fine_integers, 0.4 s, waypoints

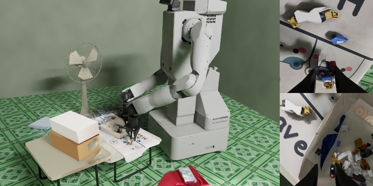R 451 37 59, 4 31 -95, 93 -36 -8, 24. L 469 213 47, 0 0 -100, -71 71 0, 28. Camera 958 1705 940, -32 -88 -34, -94 34 0
45137,3678,5864,-23905,-16106,-3061,2431,46868,21281,4711,12044,-28974,-60,2795

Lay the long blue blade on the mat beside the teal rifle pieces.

45140,3797,5328,-23876,-16067,-3180,2380,46868,21281,4711,12044,-28974,-60,2520
